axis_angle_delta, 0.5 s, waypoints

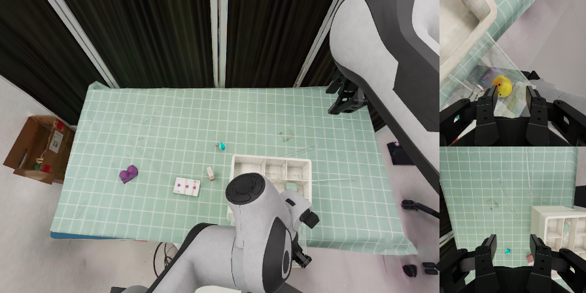R 534 -205 409, 0 1 -100, -100 -2 0, 46. L 212 -172 192, -28 -48 -83, -60 -58 54, 40. Camera 218 20 842, 38 3 -93, 10 -100 1

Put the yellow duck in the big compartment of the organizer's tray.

right position: 0.0 0.0 0.0; gripper: 4.6
left position: 0.0 -0.1 -2.7; rotation: -0.93 0.11 -0.36 0.2; gripper: 4.0
